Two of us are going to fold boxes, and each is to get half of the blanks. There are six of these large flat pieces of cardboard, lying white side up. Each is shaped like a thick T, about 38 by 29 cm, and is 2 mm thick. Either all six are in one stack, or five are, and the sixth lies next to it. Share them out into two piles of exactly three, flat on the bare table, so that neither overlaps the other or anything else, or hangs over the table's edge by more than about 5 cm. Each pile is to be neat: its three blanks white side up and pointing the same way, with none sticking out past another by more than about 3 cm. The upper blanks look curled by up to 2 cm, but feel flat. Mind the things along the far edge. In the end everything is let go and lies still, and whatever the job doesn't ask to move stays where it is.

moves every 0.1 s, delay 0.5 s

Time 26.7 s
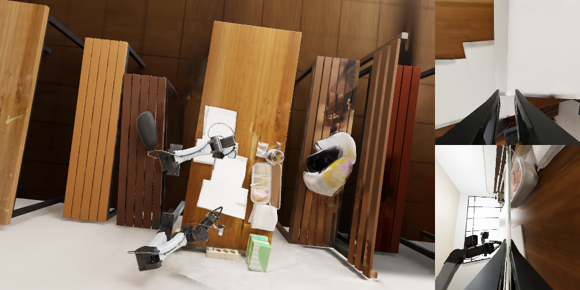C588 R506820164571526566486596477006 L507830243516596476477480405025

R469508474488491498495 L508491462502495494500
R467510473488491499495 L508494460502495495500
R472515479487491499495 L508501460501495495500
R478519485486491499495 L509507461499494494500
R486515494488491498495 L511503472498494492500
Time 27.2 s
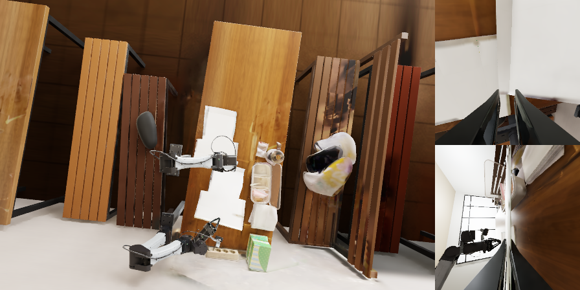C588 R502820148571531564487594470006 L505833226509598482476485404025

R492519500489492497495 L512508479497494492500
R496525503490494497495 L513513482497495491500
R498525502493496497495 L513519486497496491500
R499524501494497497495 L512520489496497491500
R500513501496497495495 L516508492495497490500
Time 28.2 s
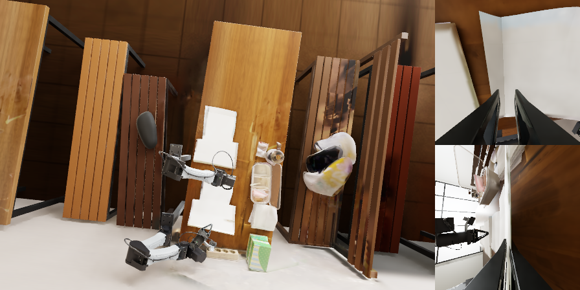C588 R491836135563550559483584448006 L502849207504599489479490403025

R500501501498499497495 L514499494496499491500
L513497493496499492500
L514496494496499492500
L514499494496499492500
L513502494496499492500
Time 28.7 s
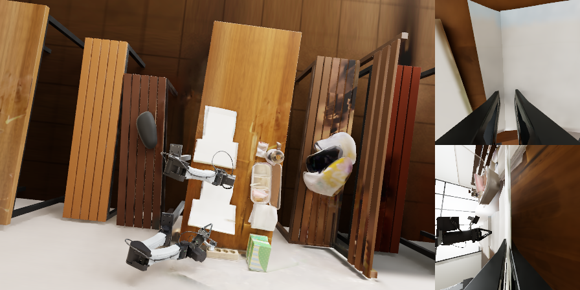C588 R491836135564549559485583447005 L503855207505599488479490403025

L513504494496499492500
L513504494496499492500
L513503494496499493500
L513503494496499493500
L513503494496499493500
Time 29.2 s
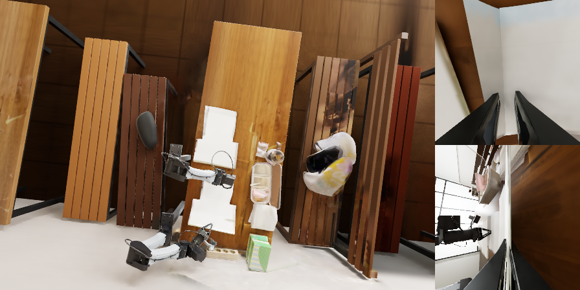C588 R491837136565548559488583445006 L503856207506599488479490403025

L513503494497499493500
L513503493497499493500
L513503494496499493500
L513503494496499493500
R500500500500500500540 L507504497496499493500
R500500500500500500540 L500505500496499493500
R499514498497502500538 L500505500497499493500
R499527495494504499513 L500505500497499495500
R500524495494503499506 L500506500498499498500
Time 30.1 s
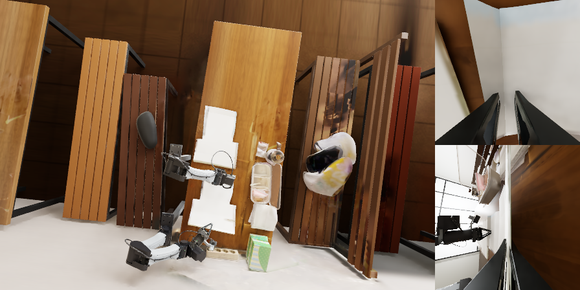C588 R491837136565549559488583445006 L503856207507599488479490403025

R503521491490504497500 L500505499
R507515488486503494500 L499505500
R505514485482504495500 L500505500
R504513481480504496500 L500505500
R504506479480504496500 L499505499
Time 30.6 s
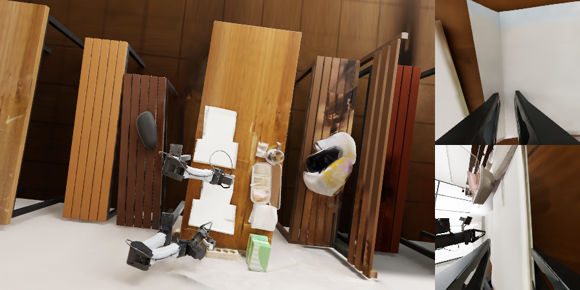C588 R489844135565554554483579442056 L503856207512598486478489403025

R503502479481503497500 L499505499
R501499482483502499500 L500505500
R499500485485501502500 L499505500
R499497489488500503500 L499505499
R502491492490500502500 L499505499
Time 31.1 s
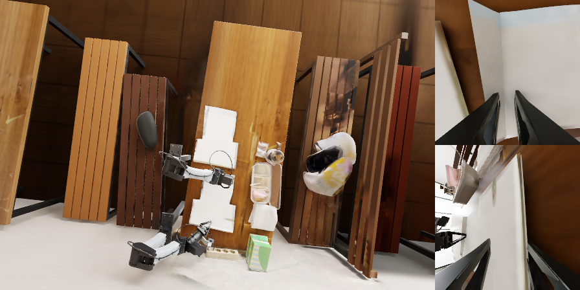C588 R489852130567562541481567428056 L503856207512598486478489403025

R504474495493500501500 L499489500
R504461497495500501500 L499473500
R503450498496501501500 L500451499
R499449500497501503500 L503431498498499497500
R494470501499501505500 L509436496497499493500
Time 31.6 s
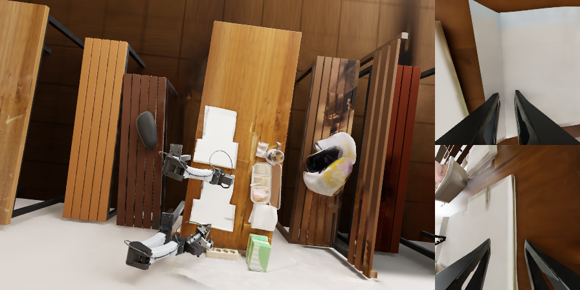C588 R488852125568569526480551417056 L503856207512598486478489403025

R492490500501501507500 L507453497496499492500
R492505500501501507500 L501473499497499494500
R496504500501501505500 L500482499497499495500
L505482497497499493500
R502497500 L507481497496499492500
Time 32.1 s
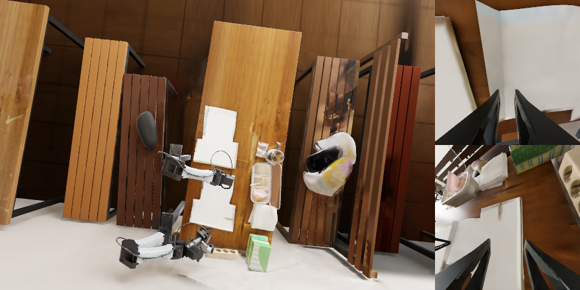C588 R491834124571567522484545412056 L502848207507599488479490403025

R503496500 L507483497496499493500
R504495500 L506487497497499494500
R503496500 L505493498498499497500
R501498500 L504497499
L503498499
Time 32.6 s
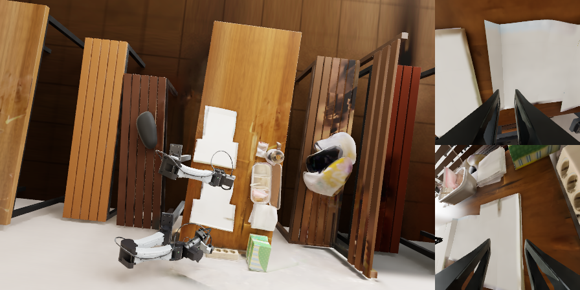C588 R488834124567572521480544412056 L502842207508599488479490403025

L503499499
L503498498
L503499498
L503499498
L502499499
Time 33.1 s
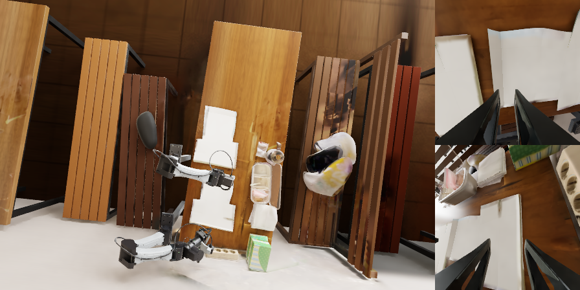C588 R488834124567572521480544412056 L502839207512598486479489403025

hold
hold
hold
hold
hold
hold
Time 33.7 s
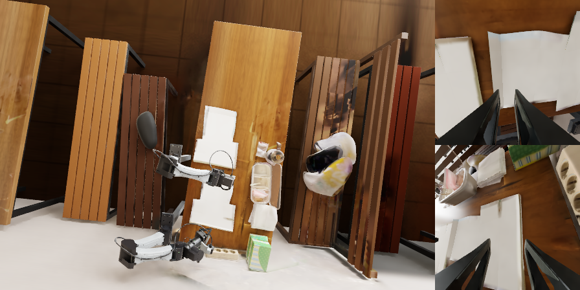C588 R489834124567572521480544413056 L503839207513598485479488403025

hold
hold
hold
hold
hold
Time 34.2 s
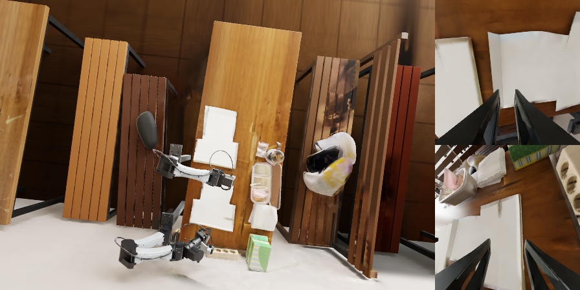C588 R489834124567572521480544413056 L503839207513598485479488403025

hold
hold
hold
hold
hold
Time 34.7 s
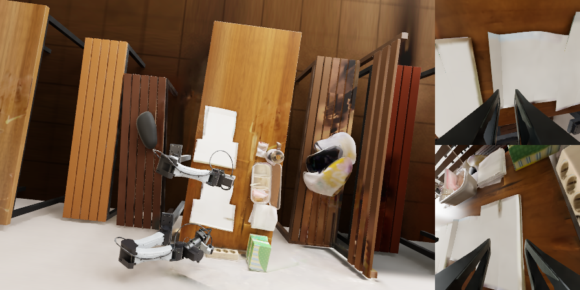C588 R489833124567571521480545413056 L503839207513598485479488403025

done
